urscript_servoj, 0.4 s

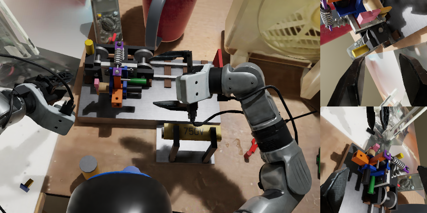R joints -63 -62 28 7 36 -6 66, 325 -57 193, 21 90 -37, 75 10 66, 81. L joints -50 72 -18 -10 13 -17 -57, 355 129 133, 66 -50 -56, -32 49 -81, 37. Camera -3 -2 716, 46 -10 -88, -5 -99 9
servoj([-1.1003, -1.0813, 0.4800, 0.1150, 0.6322, -0.1134, 1.1547]) # right
rq_move(2) # right
servoj([-0.8672, 1.2571, -0.3167, -0.1767, 0.2289, -0.2953, -1.0004]) # left
rq_move(141) # left

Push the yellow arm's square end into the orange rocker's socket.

rq_move(1) # right
servoj([-0.1501, 1.4602, 0.2971, -0.5446, -0.0284, 0.0716, -1.0219]) # left
rq_move(138) # left
